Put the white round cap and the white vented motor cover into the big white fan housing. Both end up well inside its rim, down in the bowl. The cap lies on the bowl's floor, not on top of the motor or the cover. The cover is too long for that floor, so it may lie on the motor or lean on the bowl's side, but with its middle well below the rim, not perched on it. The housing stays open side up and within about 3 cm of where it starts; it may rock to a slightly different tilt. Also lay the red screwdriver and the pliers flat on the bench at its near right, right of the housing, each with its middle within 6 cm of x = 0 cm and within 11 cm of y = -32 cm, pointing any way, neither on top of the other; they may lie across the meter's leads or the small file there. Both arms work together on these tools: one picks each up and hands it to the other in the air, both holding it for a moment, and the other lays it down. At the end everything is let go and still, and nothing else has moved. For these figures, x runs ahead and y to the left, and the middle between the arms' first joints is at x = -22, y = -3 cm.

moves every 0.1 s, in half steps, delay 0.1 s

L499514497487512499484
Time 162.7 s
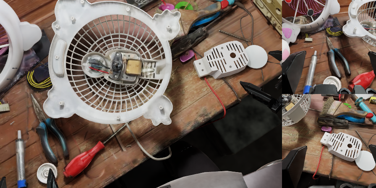C577 R553656303441558556571503571082e567642236 L445661253488531594599496514082e485635181

L497526497476522500484
L494538493467530500491
L493540490466528498500
L493540490465528500500
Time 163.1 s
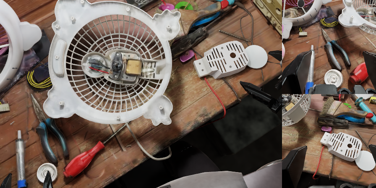C577 R553656303441558556571503571082e567642236 L445665253500543590600498500067e477634180

L492540488464528501500
L492538490464528506500
L492540488464528508500
L493538490464528508500
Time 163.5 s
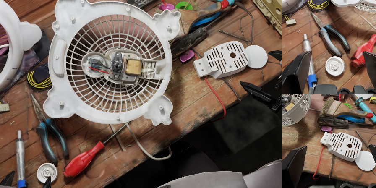C577 R553656303441558556571503571082e567642236 L445671252516560578598498482067e465633181

L493538490463528510500
L493536490464528512500
L493536490464528512500
L493536490465528515500
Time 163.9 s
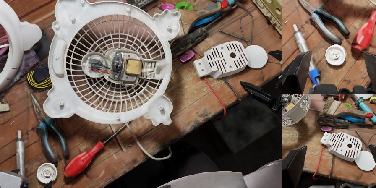C577 R553656303441558556571503571082e567642236 L445676251525576561593498464067e455631185

L493534492466528518500
L494532493474522515500
L495528496482514511500
L495524498488508508500
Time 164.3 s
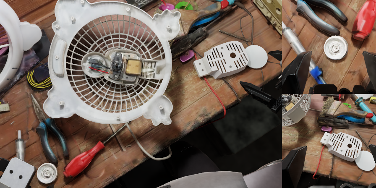C577 R553656303441558556571503571082e567642236 L445682251527586543586498449067e448630191

L491520500490508508500
L490518502490506508500
L490516502490506508500
L491514500491506509500
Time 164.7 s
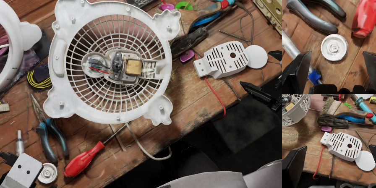C577 R553656303441558556571503571082e567642236 L446685251527589536583497445067e446631193

L489508500494504508500
L487502499498500505500
L487498501
L486498502
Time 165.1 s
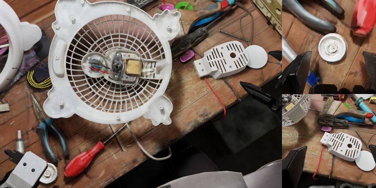C577 R553656303441558556571503571082e567642236 L446687251526591532582497443067e445631195

L485496504
L486496502
L488496503
L492498503
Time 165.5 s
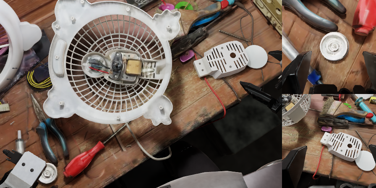C577 R553656303441558556571503571082e567642236 L445687251525591533582497443067e445631195

L495498502
hold
hold
hold
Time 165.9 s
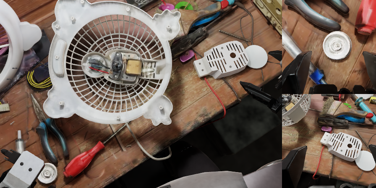C577 R553656303441558556571503571082e567642236 L444687251524591533582498443067e445631195

hold
L505512504
L508522506
L509524504
L510522502
L509518504
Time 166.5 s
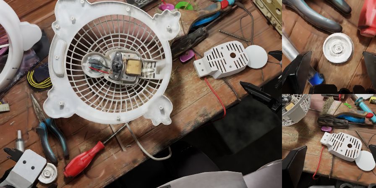C577 R553656303441558556571503571082e567642236 L445689252524591533583498444067e445632196

L510518507
L510518507
L511520505
L509520504
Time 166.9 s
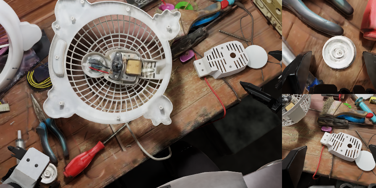C577 R553656303441558556571503571082e567642236 L446692253524591533583498444067e446634197

L507514503
L505506502
L506502501
L506502501
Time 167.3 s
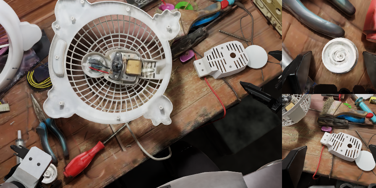C577 R553656303441558556571503571082e567642236 L446694253524591533583499444067e446635198

L506502501
L507502499
L506502501
L504502500
L505502498
L503502497
L503502497
R500500500500500500477 L503502497498500499461
R500500500500500500477 L503502497498500499461
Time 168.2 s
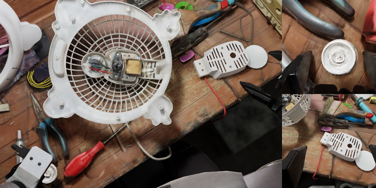C577 R553656303441558556571503571077e567642236 L446694254524591533582499443061e446635198

R500500500500500500487 L499502497498500499474
L499502497498500499484
L499502497498500499484
L499502497500500500484
hold
R490510507496486494500 L498486499
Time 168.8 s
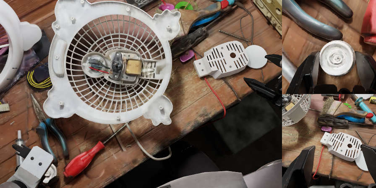C577 R553656303441558556571503571060e567641237 L447694254525591533582499443045e446635198

R482520511491474485500 L497470501
R476526515489464480500 L494446519498502499490
R476530514489464480500e537472541 L488430541502506501490
R483524508491474485500e532474527 L493444536
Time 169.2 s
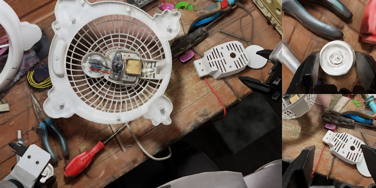C577 R550659306439565545560501580060e570640242 L446689255524592532581499442045e444634199

R483520508494476489500 L495446535501504498490
R481520509494476489500 L496442544502506496490
R483518512495476487500 L493438550501508498490
R484522510496474485500 L510448551499506497490
